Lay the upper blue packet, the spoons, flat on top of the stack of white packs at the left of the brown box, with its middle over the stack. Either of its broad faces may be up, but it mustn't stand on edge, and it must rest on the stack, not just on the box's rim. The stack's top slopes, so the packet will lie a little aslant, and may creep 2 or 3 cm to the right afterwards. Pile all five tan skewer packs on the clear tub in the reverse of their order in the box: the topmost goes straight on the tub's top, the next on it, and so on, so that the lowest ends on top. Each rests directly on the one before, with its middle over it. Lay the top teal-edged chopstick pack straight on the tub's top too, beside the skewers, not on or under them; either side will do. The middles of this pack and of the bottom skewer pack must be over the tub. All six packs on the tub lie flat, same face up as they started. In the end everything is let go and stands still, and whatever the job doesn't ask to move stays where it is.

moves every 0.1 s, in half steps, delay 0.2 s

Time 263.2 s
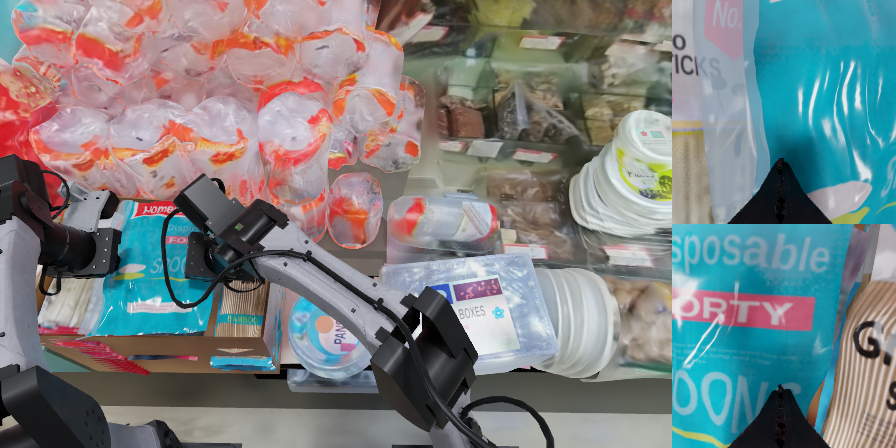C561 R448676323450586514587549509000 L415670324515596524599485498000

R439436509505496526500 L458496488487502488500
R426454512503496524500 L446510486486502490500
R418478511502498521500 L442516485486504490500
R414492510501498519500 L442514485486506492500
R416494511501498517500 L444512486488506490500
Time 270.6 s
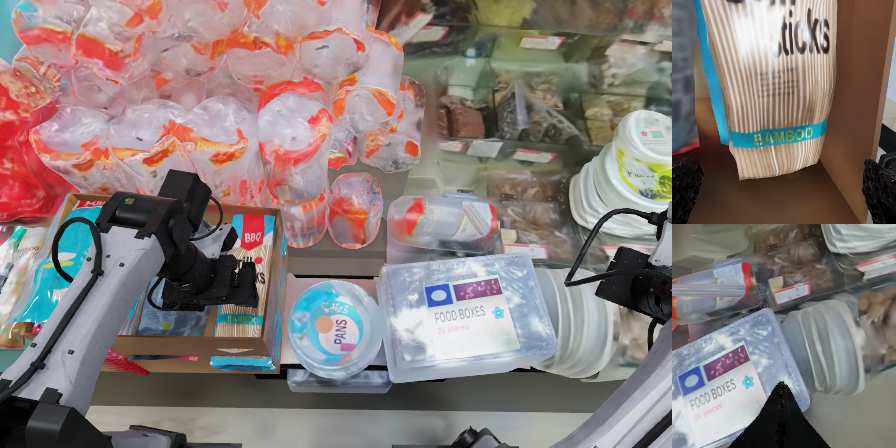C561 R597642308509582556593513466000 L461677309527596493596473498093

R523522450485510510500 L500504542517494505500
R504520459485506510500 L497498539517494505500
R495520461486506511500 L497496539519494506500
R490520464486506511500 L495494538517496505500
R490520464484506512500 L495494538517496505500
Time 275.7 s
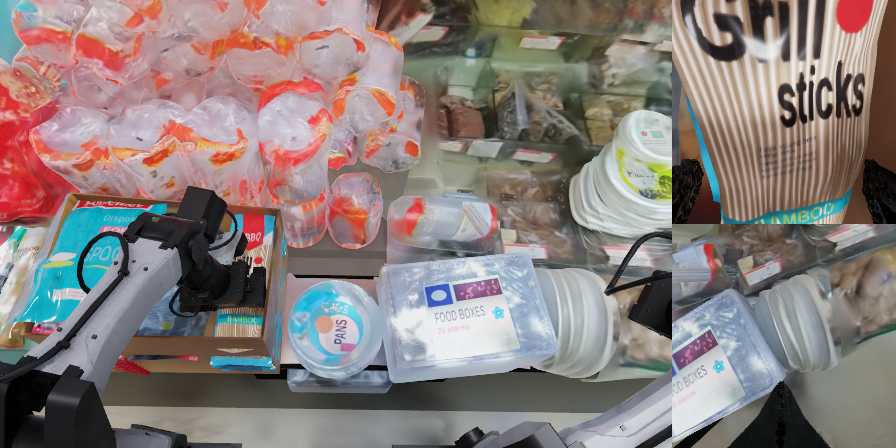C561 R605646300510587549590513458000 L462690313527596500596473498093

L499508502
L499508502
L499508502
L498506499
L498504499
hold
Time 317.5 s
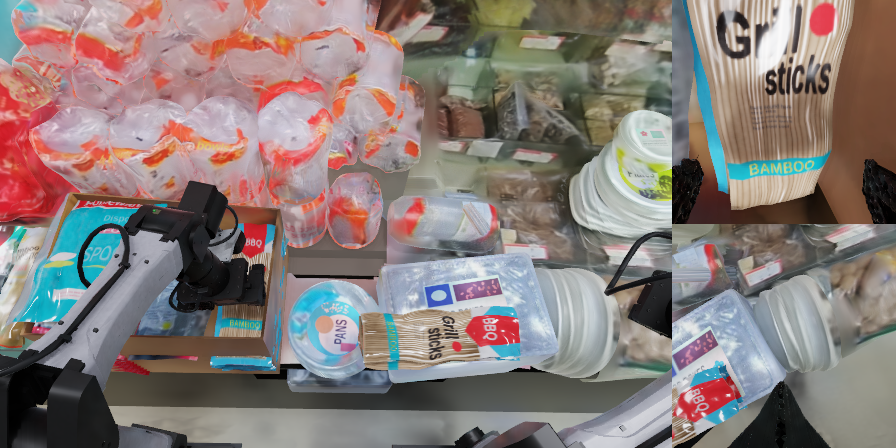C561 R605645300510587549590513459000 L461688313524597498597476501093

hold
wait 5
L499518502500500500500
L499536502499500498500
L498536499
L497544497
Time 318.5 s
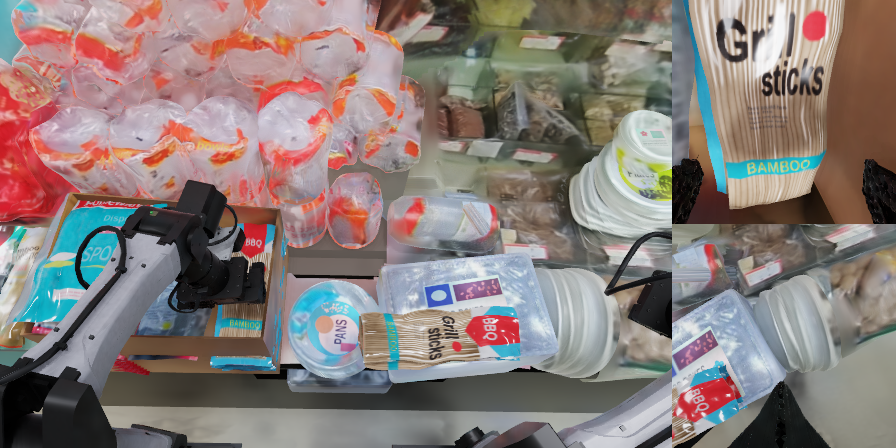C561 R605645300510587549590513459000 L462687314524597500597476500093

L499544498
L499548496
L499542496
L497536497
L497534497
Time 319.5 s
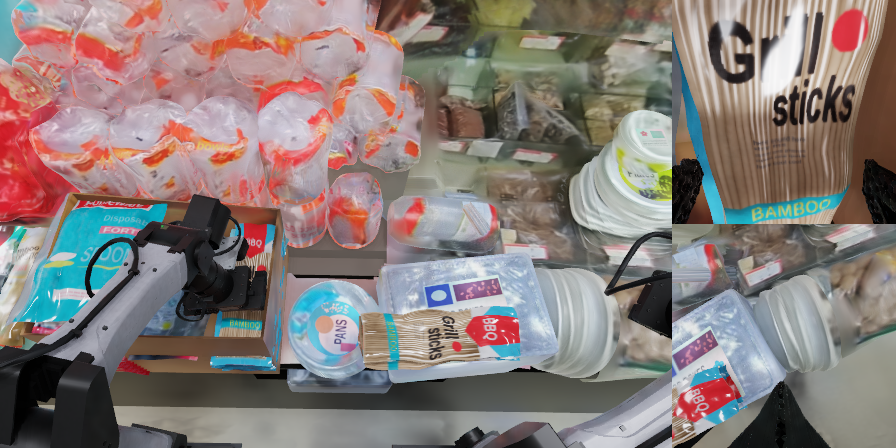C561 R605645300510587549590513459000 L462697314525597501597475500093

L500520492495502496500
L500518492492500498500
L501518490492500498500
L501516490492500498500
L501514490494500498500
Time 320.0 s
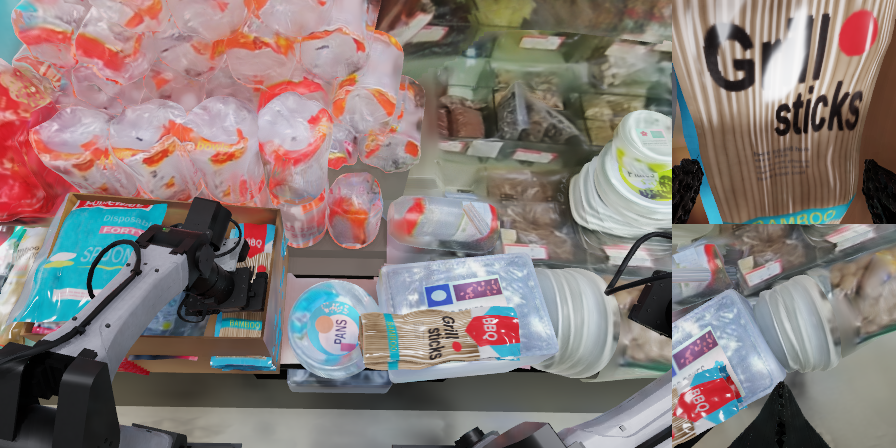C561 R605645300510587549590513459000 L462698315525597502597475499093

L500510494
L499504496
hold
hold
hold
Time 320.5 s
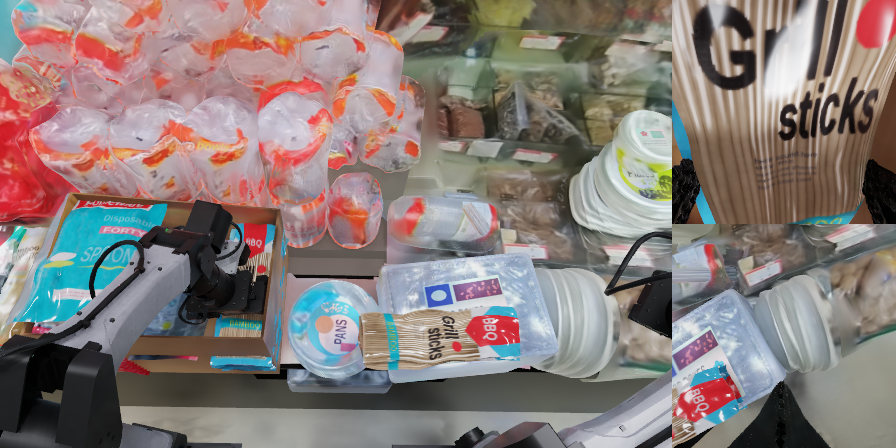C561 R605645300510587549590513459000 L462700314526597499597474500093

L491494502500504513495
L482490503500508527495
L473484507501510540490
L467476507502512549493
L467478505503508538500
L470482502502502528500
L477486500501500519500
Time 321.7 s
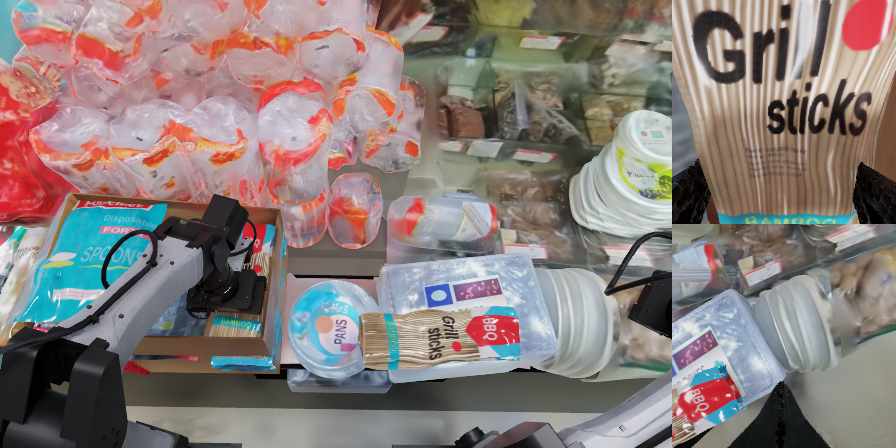C561 R605645300510587549590513459000 L459698314507600499599493493078

L496496501501498504486
L498496499499498502493
L502498501500500500493
L502476501501500498493
L503454503
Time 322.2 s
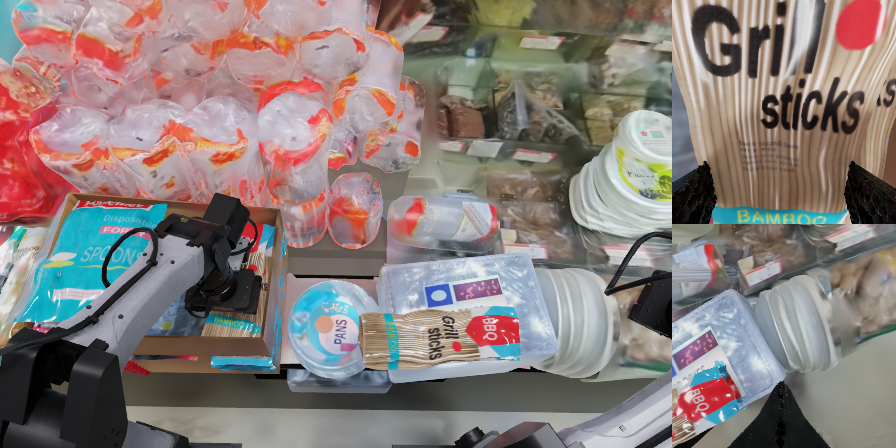C561 R605645300510587549590513459000 L457698314503600499600497494071

L503420503
L500396500
L500380492
L501374484499504498490
L525396472498518499490
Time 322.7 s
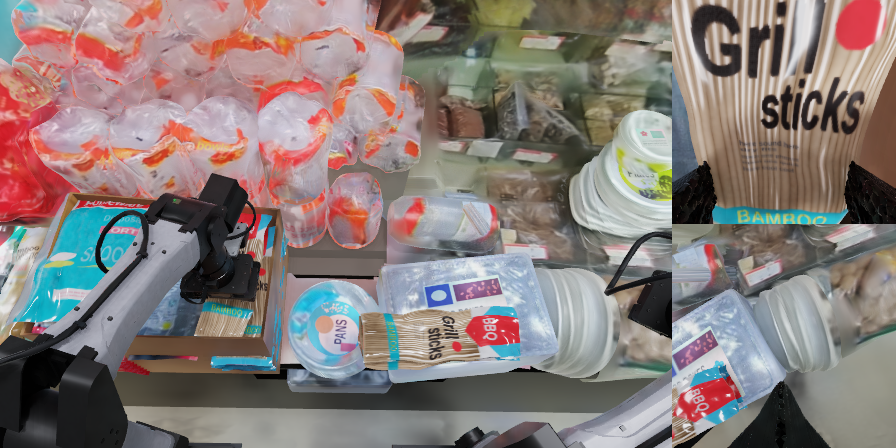C561 R605645300510587549590513459000 L458686317503600500600497494071

L548420464496532499490
L570460460494544500490
L577482466494550500490
L578500475494552500490
L582506482496554499490
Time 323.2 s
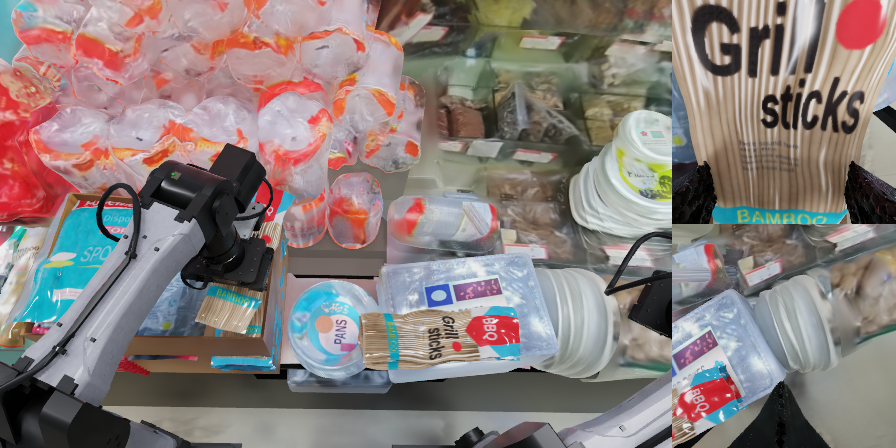C561 R605645300510587549590513459000 L466668314503600501598498479071

L583504487499554498490
L584502489499554498490
L586502490499554498490
L586504490499554498490
L585506487499556496490
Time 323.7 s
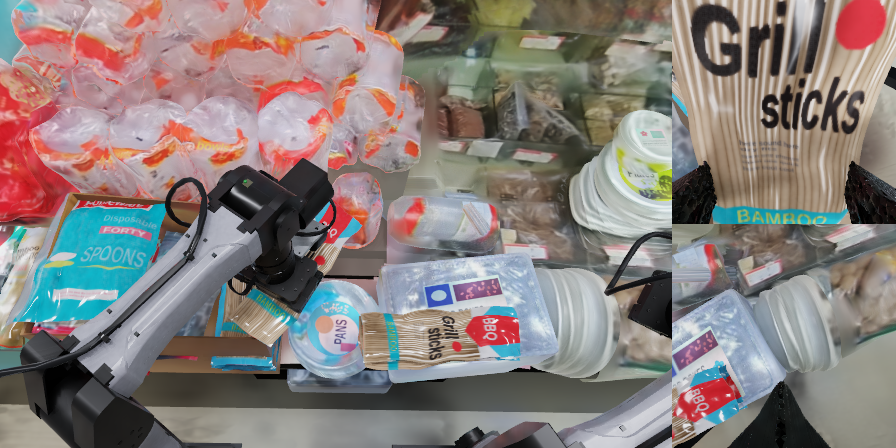C561 R605645300510587549590513459000 L483668310501600498585498448071

L586506485499556496490
L586508484499556496490
L589510482499556496490
L560510486499540496490
L561512484499540496490
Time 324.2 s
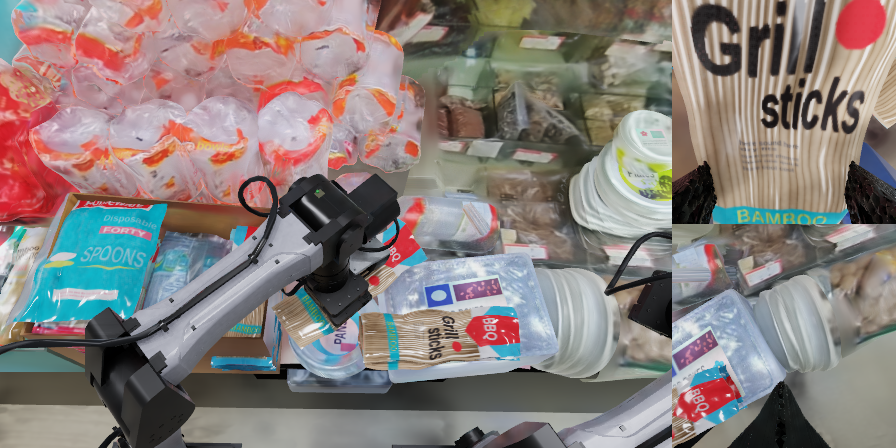C561 R605645300510587549590513459000 L501669307501600498563498423071

L567512484500542494490
L562510489500536494490
L568516482502540494490
L572518481502544492490
L564514487503538490490
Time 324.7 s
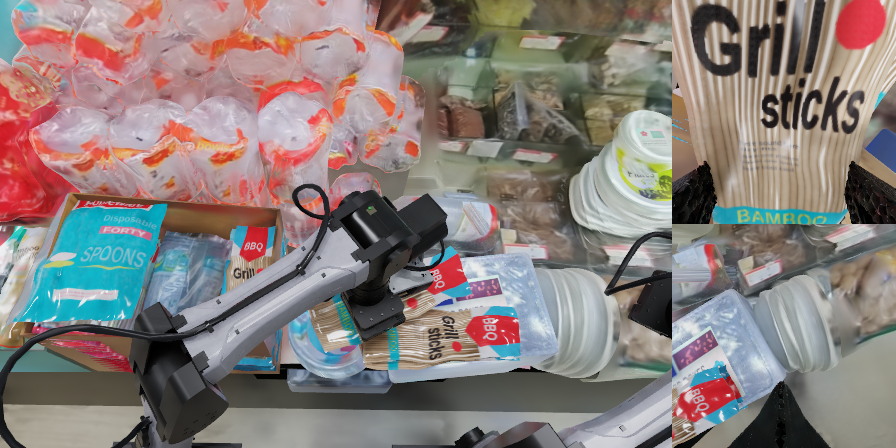C561 R605645300510587549590513459000 L513671304502600498543498410071

L568516487503538490490
L569516491503536490490
L573514494503536488490
L558514494501528490490
L542520498499522496490
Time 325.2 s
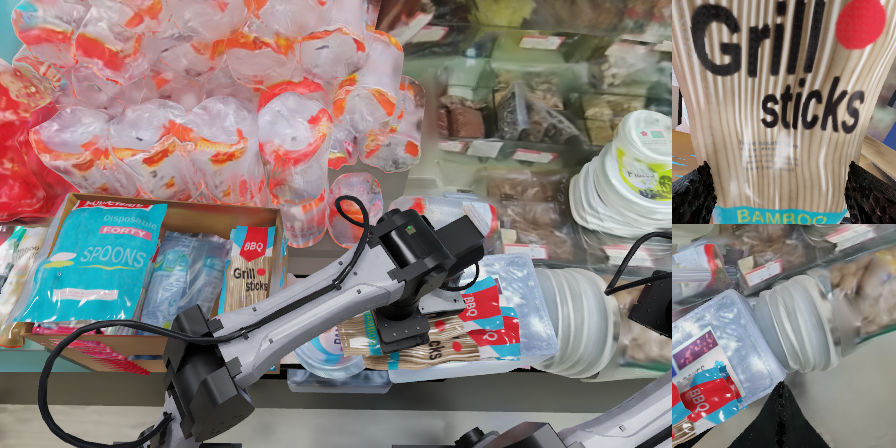C561 R605645300510587549590513459000 L524673300503600499523498403071

L535524502496518499490
L531528501496516501490
L523530494494514505490
L515524492494514505490
L512516493495512503490
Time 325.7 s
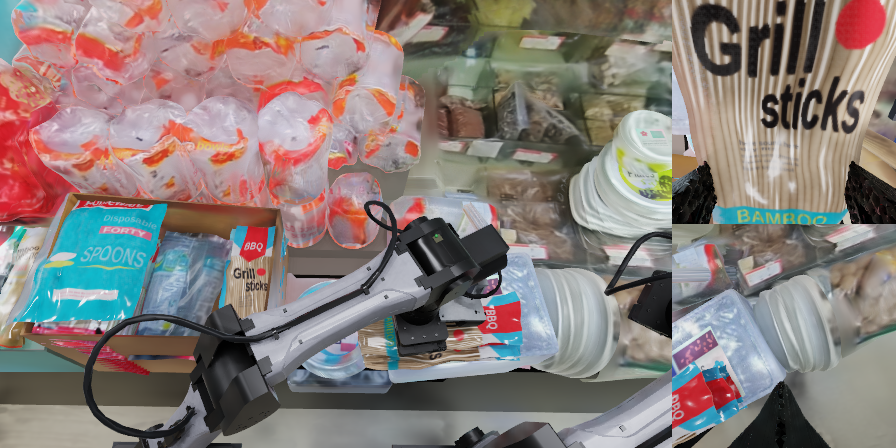C561 R605645300510587549590513459000 L531677299502600499513499401071

L507516496496510501490
L505520497496508501490
L505524497496506501490
L503526497496506501490
L503524497496506501490
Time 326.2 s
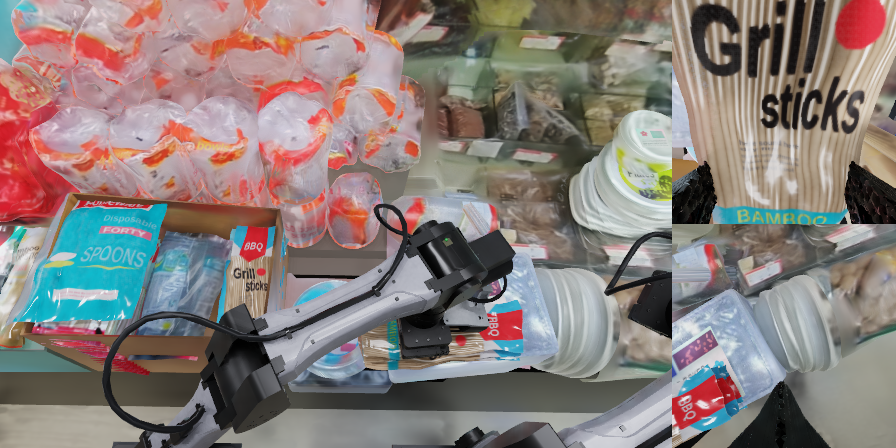C561 R605645300510587549590513459000 L532679299501600498510498401071

L505524497496506501490
L509518498496506499490
L509518498496506499490
L509518498496506499490
L508516500
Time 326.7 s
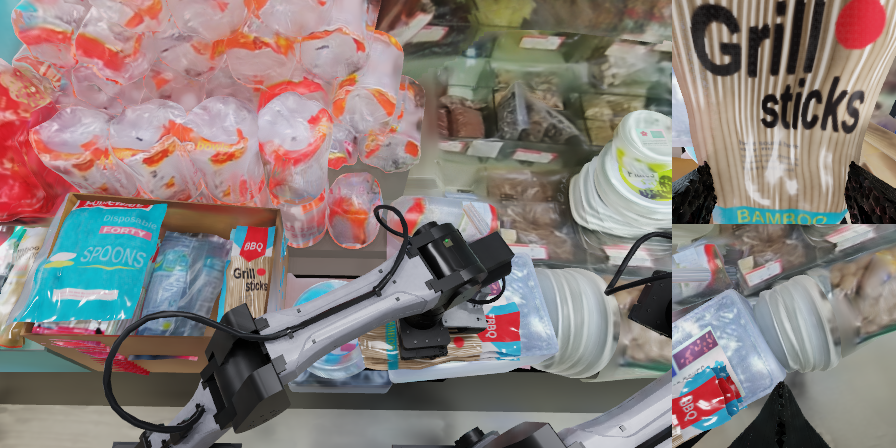C561 R605645300510587549590513459000 L531680298499600497510497401071

L506514500
L504508499
L502504499
hold
hold
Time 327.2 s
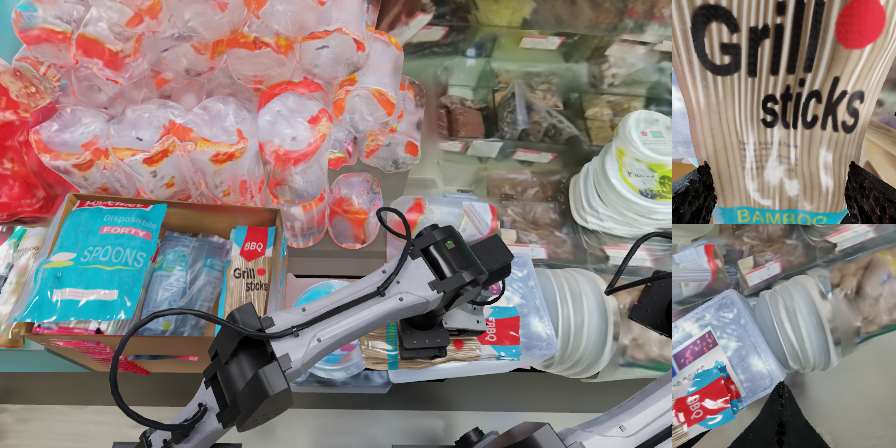C561 R605645300510587549590513459000 L532682299499600497507497400071

hold
hold
hold
hold
hold
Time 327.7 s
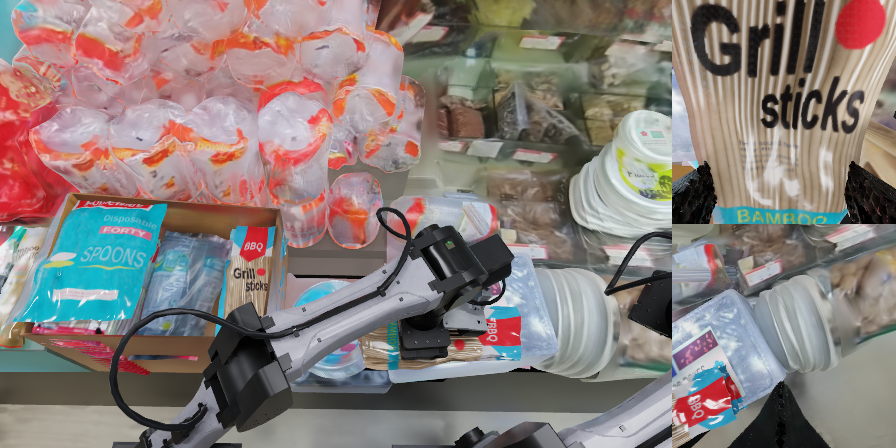C561 R605645300510587549590513459000 L532682299499600496507496400071

hold
L500498500500498500524
L500498500502498501524
L500498500502498501516
hold
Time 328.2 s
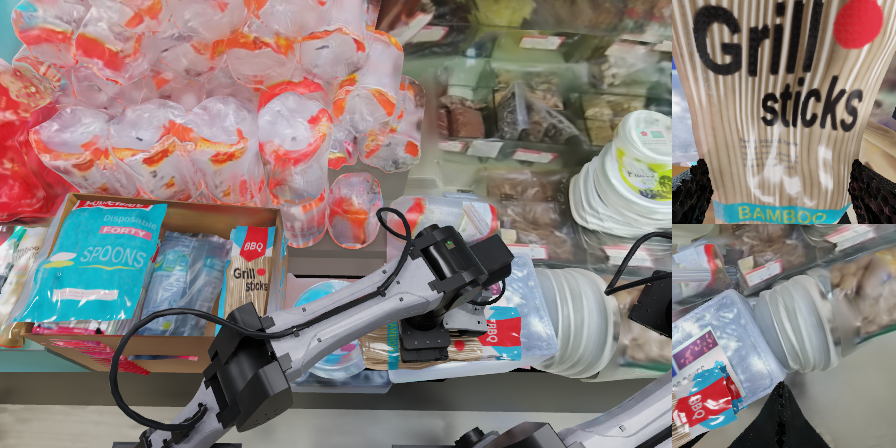C561 R605645300510587549590513459000 L532682298500600496507496400085

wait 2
L495474503505498491500
L493448504509498484500
L472438511508484481500
L456422516508470479500
L439432524504456485500
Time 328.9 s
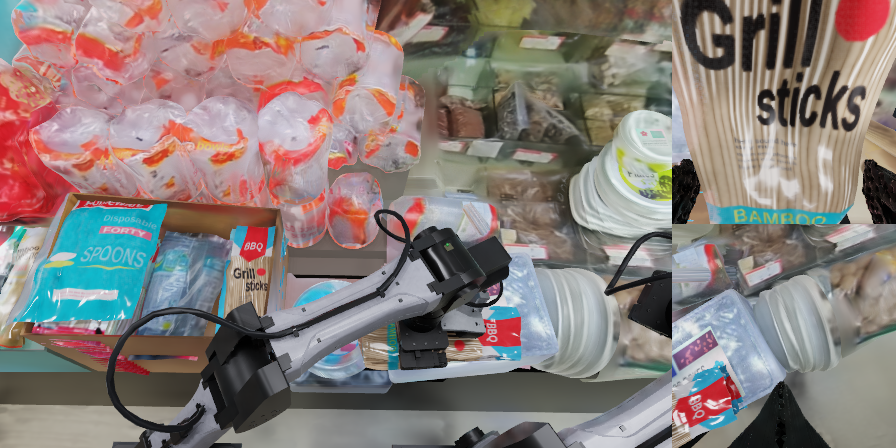C561 R605645300510587549590513459000 L531682298500600496508496400093

L433450528501448490500
L433466528497446495500
L435474523494448498500
L436470521495448496500
L428468517495448496500
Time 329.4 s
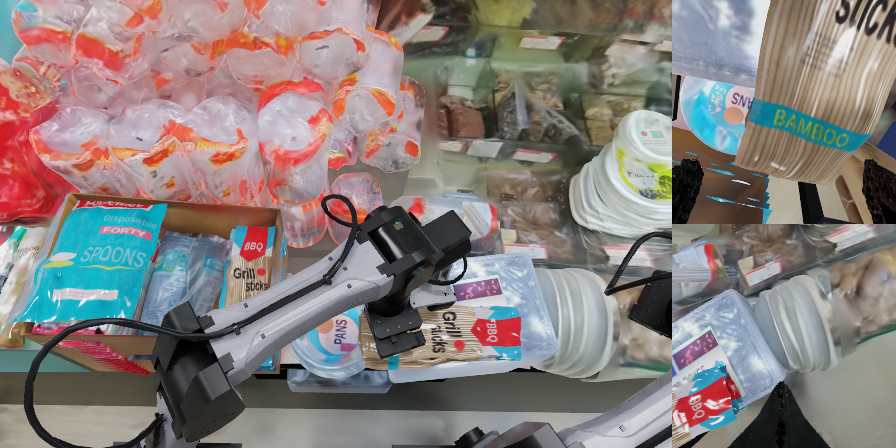C561 R605645300510587549590513459000 L519675302504600498533497406093

L423466515495446496500
L421466512495446496500
L418470511495448494500
L417474507493448494500
L415476506495448490500
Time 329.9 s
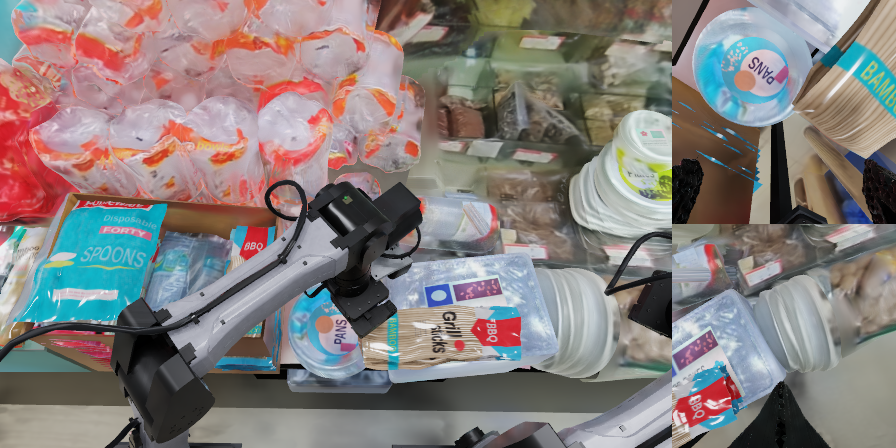C561 R605645300510587549590513459000 L506673307504600496562494422093

L416478509495448488500
L418480509498450485500
L421482512501450484500
L424484511501452482500
L425484514501452482500
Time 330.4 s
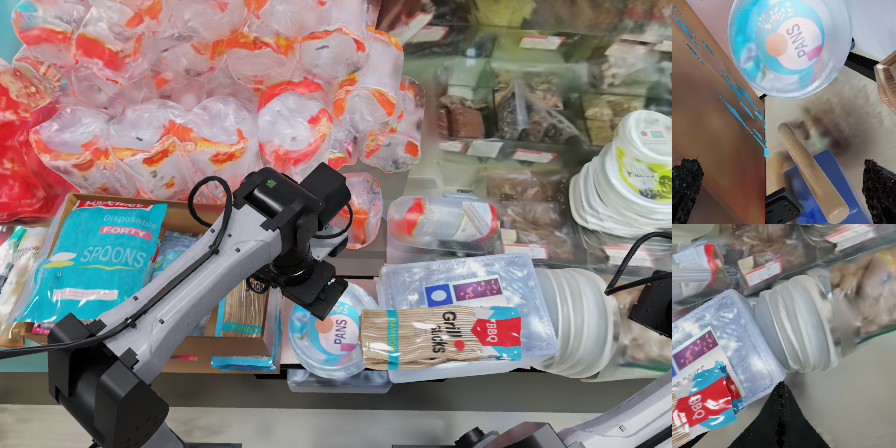C561 R605645300510587549590513459000 L487672310508599492585489448093

L425486514501452482500
L425486514501452482500
L425494514501454482500
L427500514503454482500
L452528509504466485500
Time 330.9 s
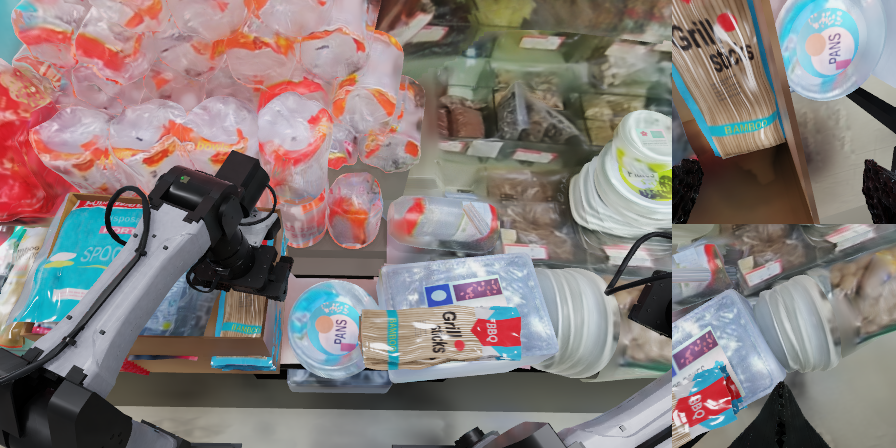C561 R605645300510587549590513459000 L470672312518598494596481480093

L477546506506480487500
L498550508507490490500
L504528516511494491500
L507518519512496493500
L506518516512496493500
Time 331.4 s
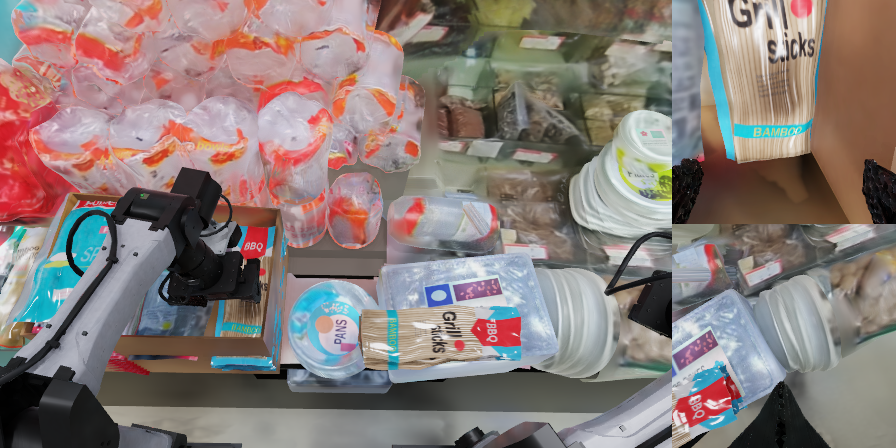C561 R605645300510587549590513459000 L461681312523597493597477499093

L505522512510496495500
L505518510509498496500
L505510512509498496500
L505508510509498496500
L504510507507498496500
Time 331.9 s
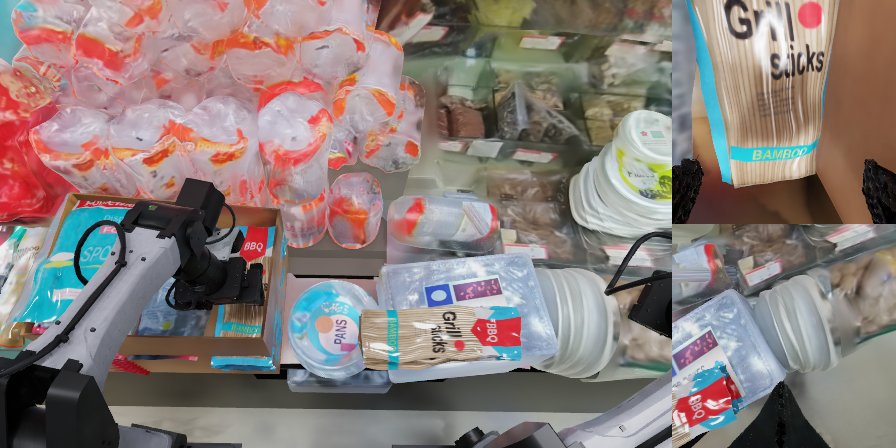C561 R605645300510587549590513459000 L461687313524597496597476500093

L505510506507500496500
L504510507507500496500
L504504507506500495500
L504500507505500497500
L505496506
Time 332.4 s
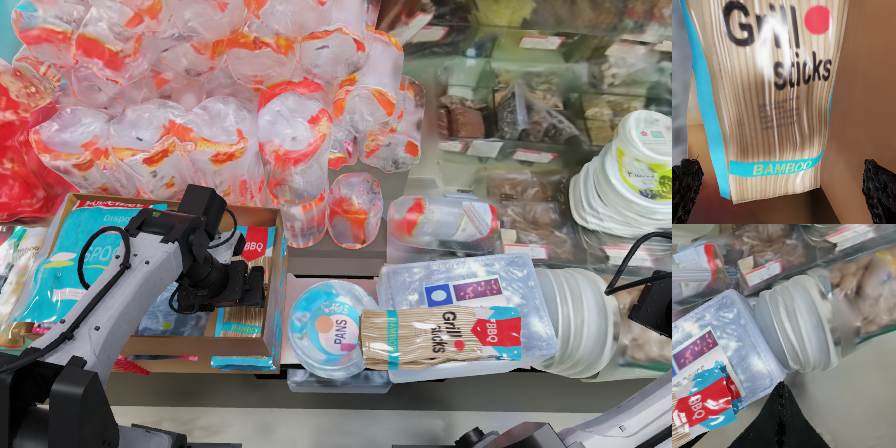C561 R605645300510587549590513459000 L461690313525597497597475500093

L505496506
L503496505
L501496504
L501496502
L504496501
L504496501
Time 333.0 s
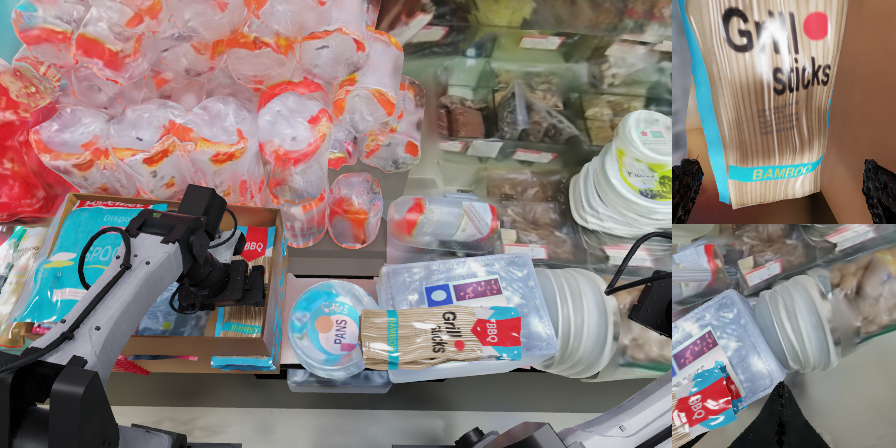C561 R605645300510587549590513459000 L461691314525597498597475500093

hold
hold
hold
L500514500
L500532500
L498530499
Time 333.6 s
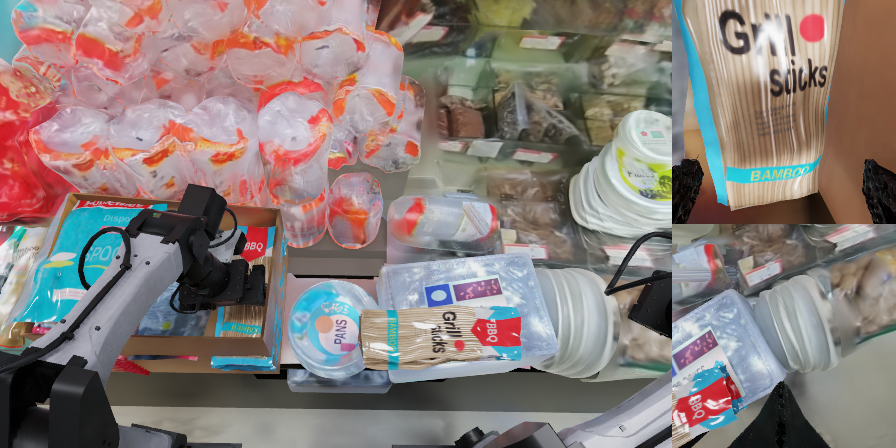C561 R605645300510587549590513459000 L462691314526597499597474500093

L499532502
L500532506
L501536504
L501532504
L500530506
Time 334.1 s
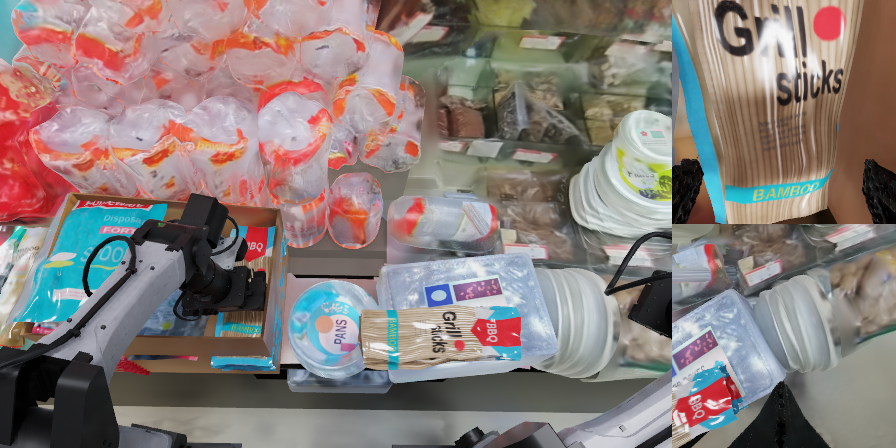C561 R605645300510587549590513459000 L462696313526597499597474499093

L499530504
L500530500
L498530499
L498530499
L498526499
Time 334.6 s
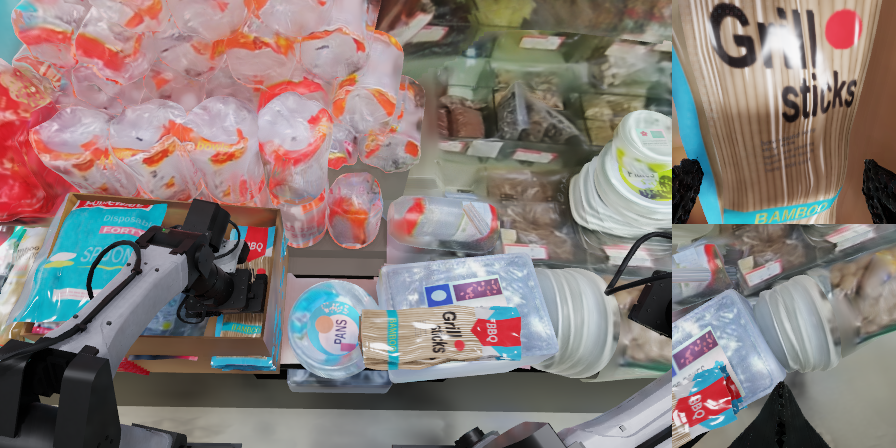C561 R605645300510587549590513459000 L462699314526596501596474499093

L498520499
L498516499
L499514498
L497514495
L497512495
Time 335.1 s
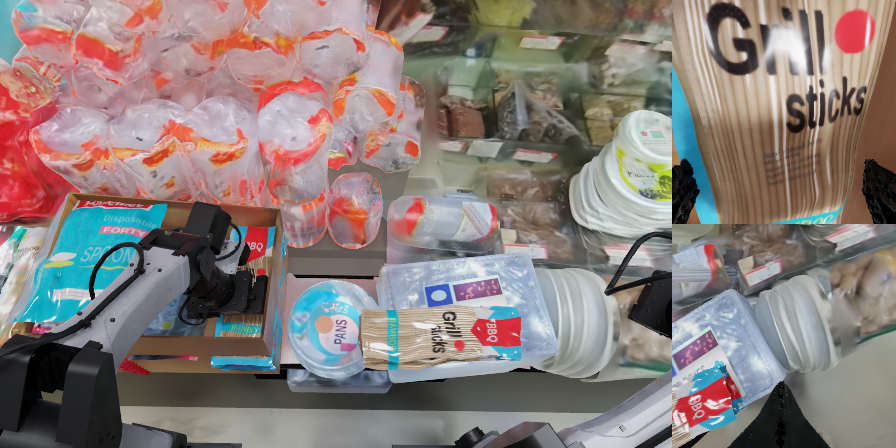C561 R605645300510587549590513459000 L462701314526596501596474499093

L499508496
L498504499
hold
hold
hold
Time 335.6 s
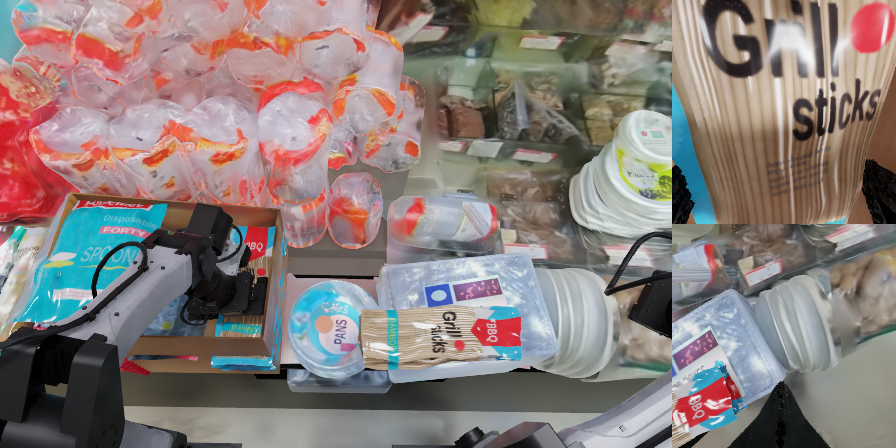C561 R605645300510587549590513459000 L462703314526597499597474499093

hold
L491494502502504513495
L482488503502508528495
L474484505503510540490
L467476507503512547493
L468480503501506538500
L473484500498502527500
L480488498499498518500
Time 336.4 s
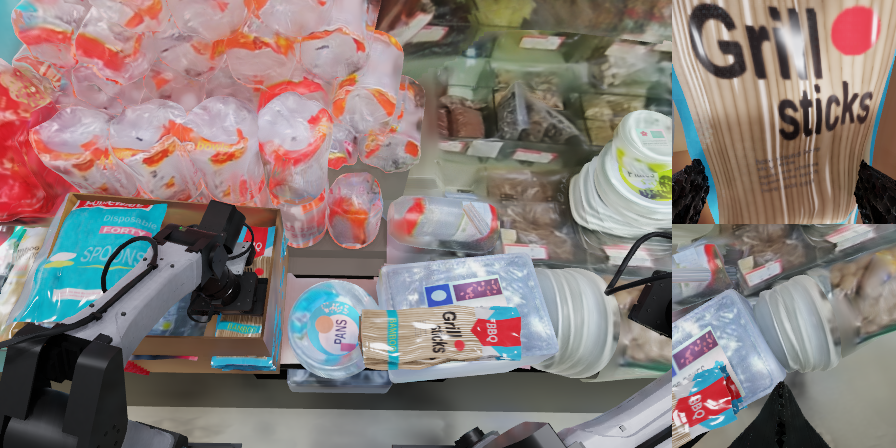C561 R605645300510587549590513459000 L460702315513599500599487493082

L485488500499498512500
L489488501499500510493
L489488501500500508493
L494490500500500506486
L496494499501500504486
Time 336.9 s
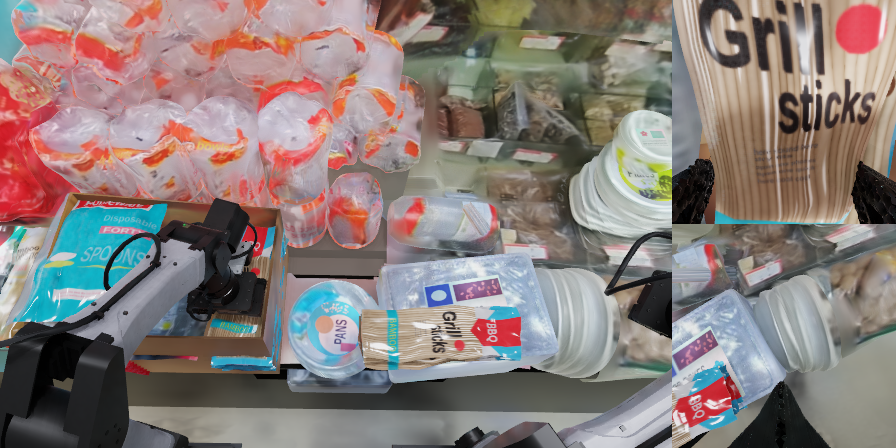C561 R605645300510587549590513459000 L458701315506600499600494493078

L500496500499500502486
L500496500500500500493
L500498500500500500493
L501476502501500498493
L501454502
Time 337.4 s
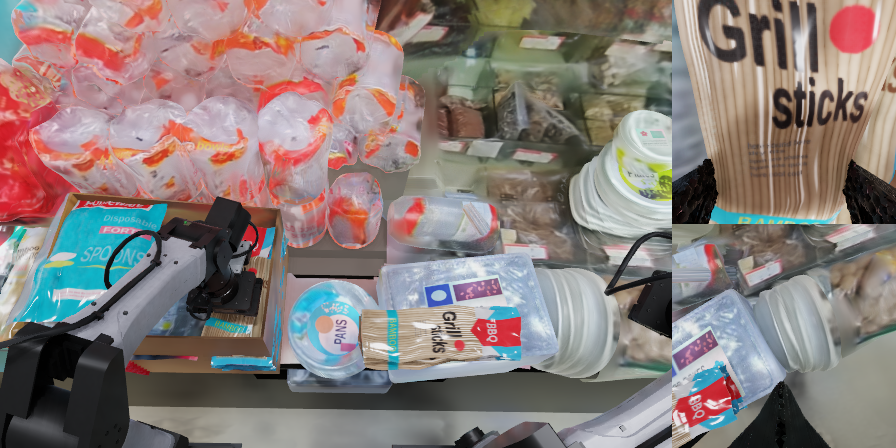C561 R605645300510587549590513459000 L457700314503600499600497493071

L501418502
L500394500
L498378493
L496370484
L516384475498512499490
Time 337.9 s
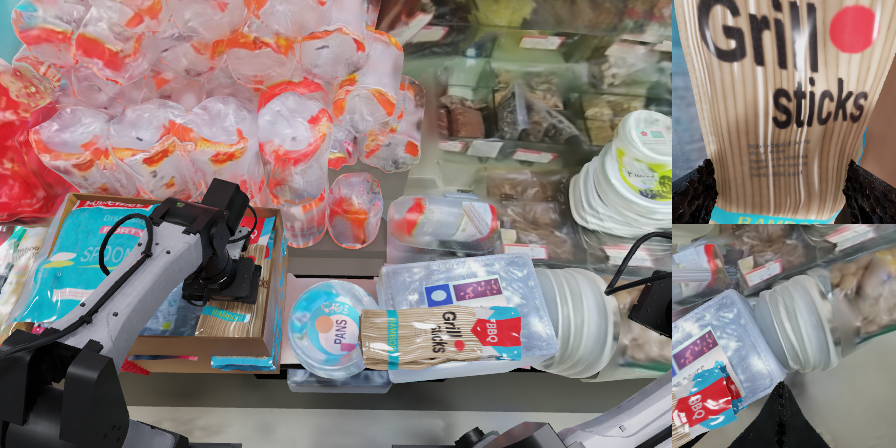C561 R605645300510587549590513459000 L458689317503600499600497493071

L535400466496524499490
L561438462494538500490
L573472463494546500490
L579498467491552502490
L582506476494554500490
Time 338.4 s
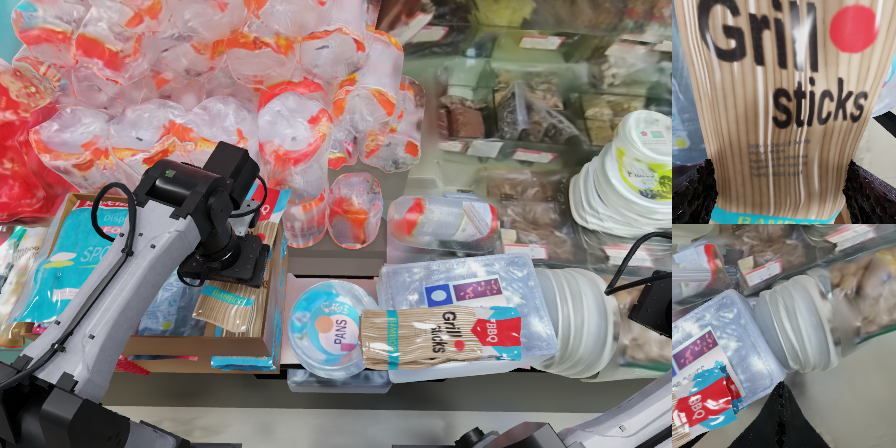C561 R605645300510587549590513459000 L465668316503600502598497481071

L584504485498554499490
L587500488501554496490
L587500488501554496490
L586500490499556496490
L587502488499556498490
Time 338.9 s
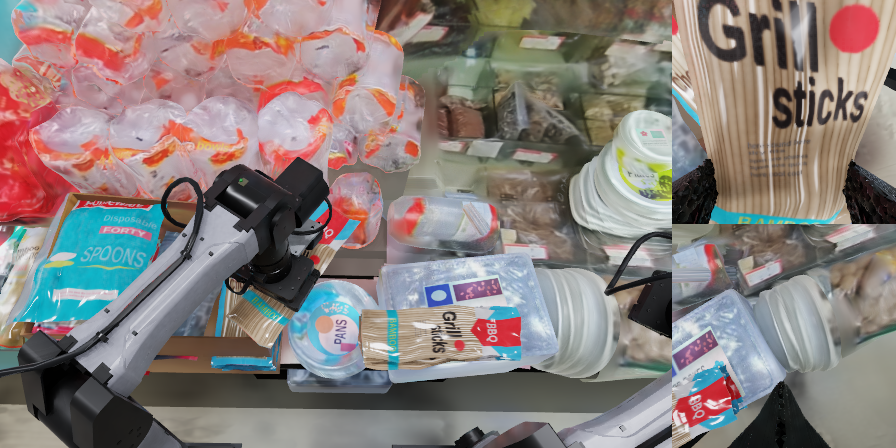C561 R605645300510587549590513459000 L482669310501600498586498450071

L587504486499556498490
L589506482499556496490
L587506480501556496490
L560506486501540496490
L560506486502540494490
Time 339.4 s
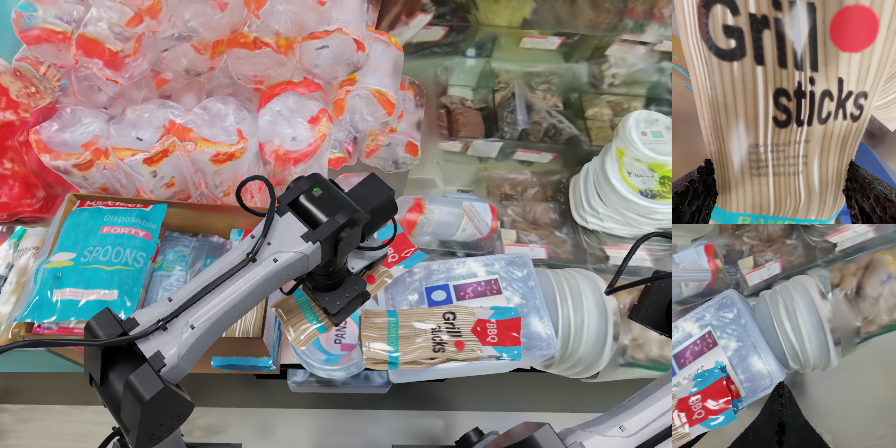C561 R605645300510587549590513459000 L500669308501600498564498423071

L567508486502542494490
L559506490502536492490
L570510483502542492490
L574512482503544490490
L568508489503538490490
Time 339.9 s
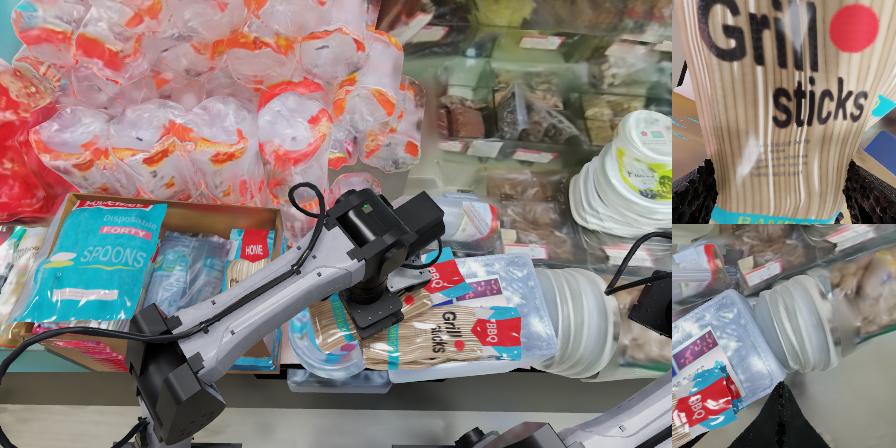C561 R605645300510587549590513459000 L512670304502600499544498410071

L571510485503538490490
L568510489503538490490
L568508489503536488490
L550508492503528490490
L539516495499522496490
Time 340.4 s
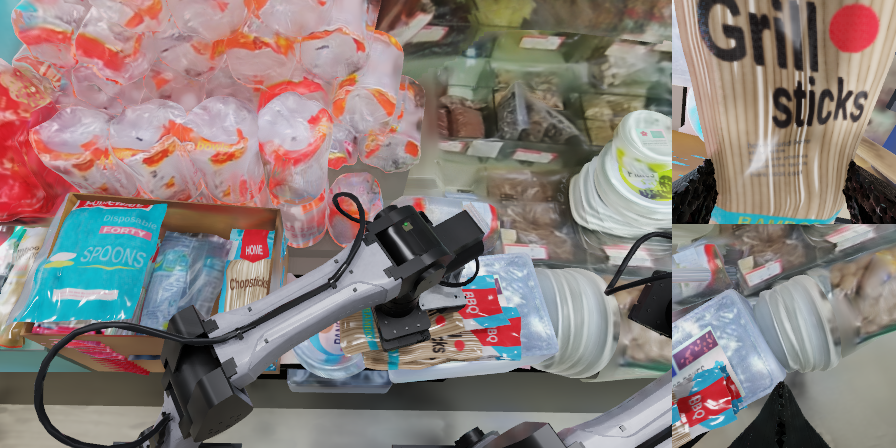C561 R605645300510587549590513459000 L524671300505600500524499403071

L535520500499518498490
L534526499498518499490
L526526495498516501490
L523522494496514501490
L518512497498512499490
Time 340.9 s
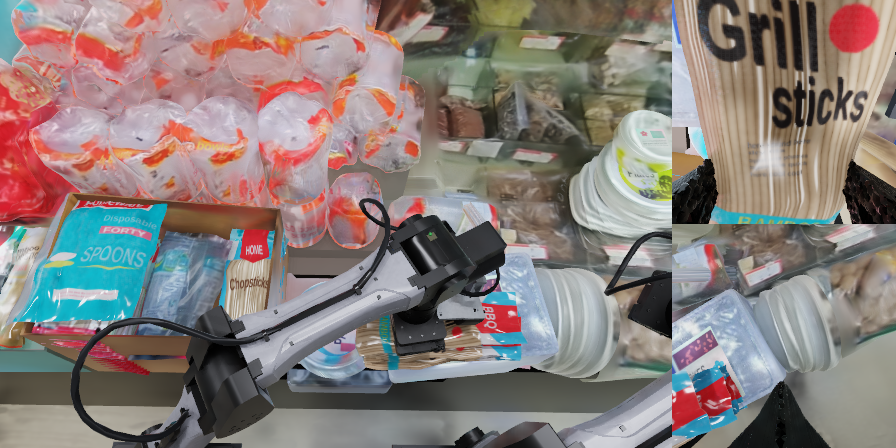C561 R605645300510587549590513459000 L530674299504600500513499401071

L511514497496510501490
L507518496494508505490
L507522496494506507490
L506520495494506507490
L504516495494506505490
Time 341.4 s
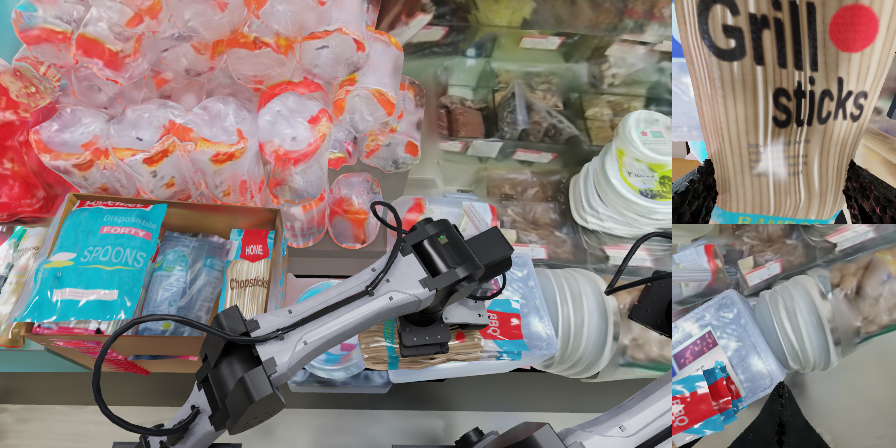C561 R605645300510587549590513459000 L532677299502600498510498401071

L503508497496506501490
L505504497498506499490
L505504497498506499490
L505504497498506499490
L505506497
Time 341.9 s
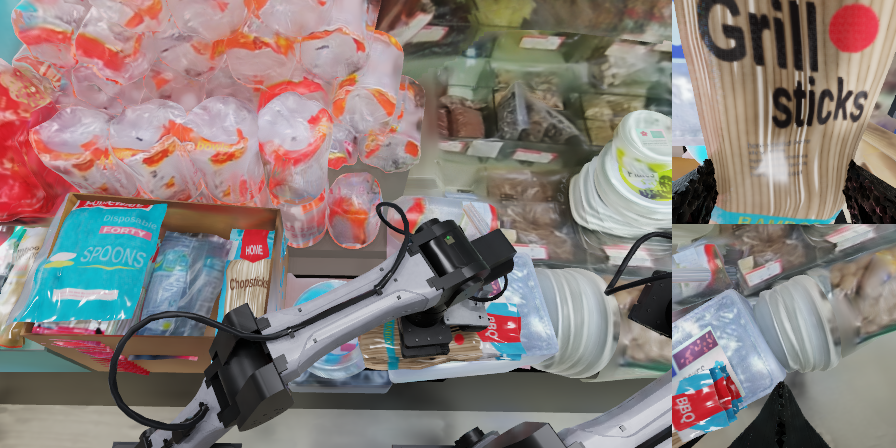C561 R605645300510587549590513459000 L532678299499600497510497401071

L503506497
L502504499
hold
hold
hold
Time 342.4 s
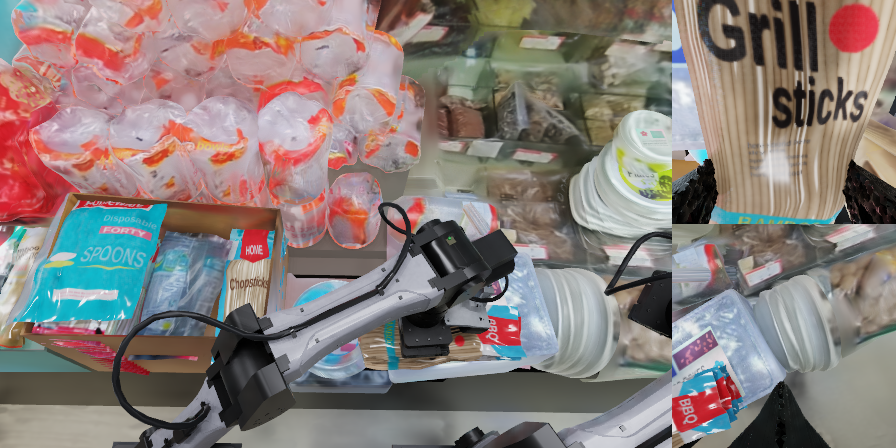C561 R605645300510587549590513459000 L532679299499600497508497400071

L502500499498498499523
L502500499498498499523
L501502498498498499516
L499504498
L499504498
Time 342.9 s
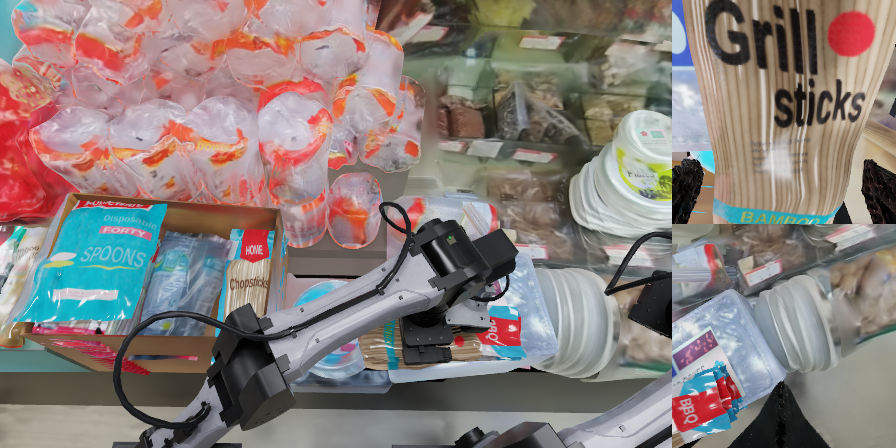C561 R605645300510587549590513459000 L532679299500600497507497400093

L499504498
L494478498502498492500
L492454500505498483500
L469446507505482483500
L453432518506468479500
L443434525506454481500
L438450534504446487500
L438468534500444492500
